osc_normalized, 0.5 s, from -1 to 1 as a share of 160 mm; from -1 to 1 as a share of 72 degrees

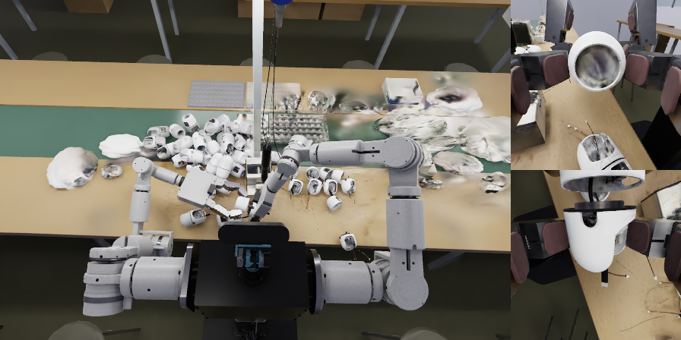R 363 -9 150, 7 21 -97, 95 -32 0, 45. L 383 40 185, -27 -94 -19, -96 27 0, 48. Camera -190 8 1415, 52 -1 -85, 2 -100 2

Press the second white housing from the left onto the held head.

[0.031, 0.071, 0.045, -0.021, 0.003, -0.005, 0.40, 0.002, 0.000, -0.004, 0.001, 0.000, 0.000, 0.39]
